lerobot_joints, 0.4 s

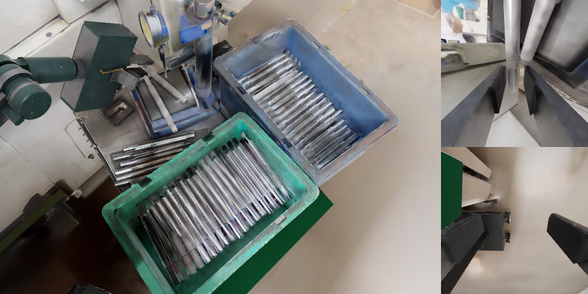R joints -70 73 100 -112 17 134 -5, 426 -415 173, -1 1 -100, 3 -100 -1, 80. L joints -95 -100 105 -91 7 50 92, 641 269 52, 73 -22 -65, -63 18 -76, 21. Camera 289 -81 668, 39 19 -90, 46 -89 1
{"right_j1.pos": -70.0, "right_j2.pos": 73.4, "right_j3.pos": 99.8, "right_j4.pos": -111.9, "right_j5.pos": 17.1, "right_j6.pos": 133.9, "right_j7.pos": -5.0, "right_grip.pos": 100, "left_j1.pos": -95.2, "left_j2.pos": -100.0, "left_j3.pos": 105.2, "left_j4.pos": -91.3, "left_j5.pos": 6.7, "left_j6.pos": 49.8, "left_j7.pos": 92.0, "left_grip.pos": 27}

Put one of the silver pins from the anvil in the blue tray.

{"right_j1.pos": -70.3, "right_j2.pos": 73.2, "right_j3.pos": 100.0, "right_j4.pos": -112.0, "right_j5.pos": 17.1, "right_j6.pos": 133.8, "right_j7.pos": -5.1, "right_grip.pos": 100, "left_j1.pos": -95.3, "left_j2.pos": -100.0, "left_j3.pos": 105.3, "left_j4.pos": -91.4, "left_j5.pos": 6.7, "left_j6.pos": 49.9, "left_j7.pos": 91.9, "left_grip.pos": 0}
